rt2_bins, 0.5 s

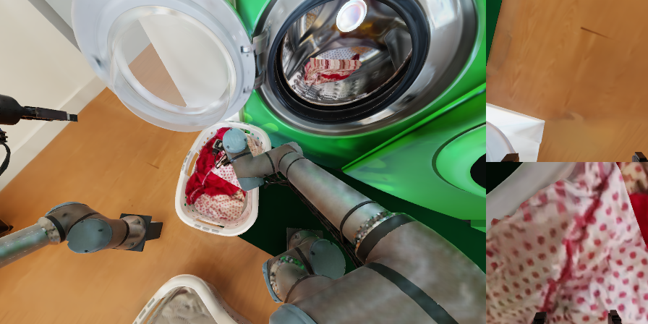R 379 -75 96, 19 11 -98, -62 78 -3, 52. L 370 470 410, 46 -2 -89, 2 100 -1, 87. Camera 98 -172 806, 35 8 -93, 8 -100 -5

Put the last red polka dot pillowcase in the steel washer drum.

0 129 129 127 129 128 128 104 128 128 128 128 128 128 1
